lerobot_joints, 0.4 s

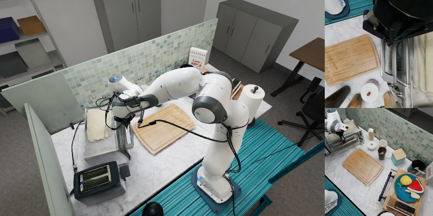R joints 15 6 13 -120 1 124 47, 489 276 192, -1 2 -100, 31 95 1, 0. Camera -148 445 1100, 54 -37 -76, -57 -82 0
{"j1.pos": 15.3, "j2.pos": 6.3, "j3.pos": 13.1, "j4.pos": -119.6, "j5.pos": 0.9, "j6.pos": 124.5, "j7.pos": 46.7, "grip.pos": 0}

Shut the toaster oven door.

{"j1.pos": 20.1, "j2.pos": 16.5, "j3.pos": 13.3, "j4.pos": -104.8, "j5.pos": -7.5, "j6.pos": 114.2, "j7.pos": 56.1, "grip.pos": 0}
